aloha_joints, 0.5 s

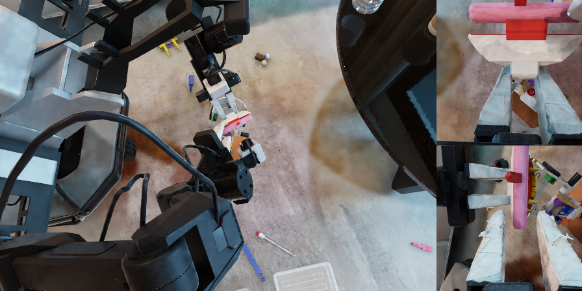R joints 31 92 -30 -57 26 3, 310 -56 356, 27 84 -48, 43 -55 -72, 27. L joints -46 103 -39 -64 4 57, 325 8 325, 44 -66 -61, -89 -41 -20, 24. Camera 298 -308 987, 0 33 -94, 100 0 0
[-0.797, 1.806, -0.674, -1.119, 0.063, 0.988, 0.23, 0.539, 1.598, -0.515, -0.991, 0.458, 0.055, 0.27]

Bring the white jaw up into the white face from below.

[-0.797, 1.806, -0.673, -1.119, 0.063, 0.989, 0.00, 0.556, 1.623, -0.537, -0.995, 0.442, 0.056, 0.00]
